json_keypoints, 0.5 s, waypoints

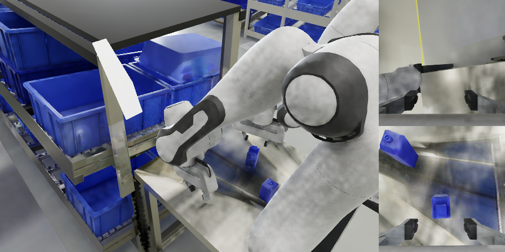R 328 -70 116, 1 0 -100, 94 33 1, 69. L 279 300 155, -42 8 -90, 89 -16 -43, 72. Camera -106 695 843, 58 -54 -61, -68 -73 0
{"right": {"points": [326.9, -70.4, 236.0, 285.6, -84.8, 115.7, 369.8, -55.2, 116.4]}, "left": {"points": [330.0, 291.1, 263.5, 320.2, 292.9, 135.4, 238.5, 307.5, 174.9]}}

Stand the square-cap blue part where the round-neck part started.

{"right": {"points": [323.3, -63.0, 182.3, 280.5, -80.1, 62.3, 366.0, -45.5, 62.3]}, "left": {"points": [330.0, 290.7, 263.5, 320.2, 292.6, 135.4, 238.4, 307.3, 174.9]}}
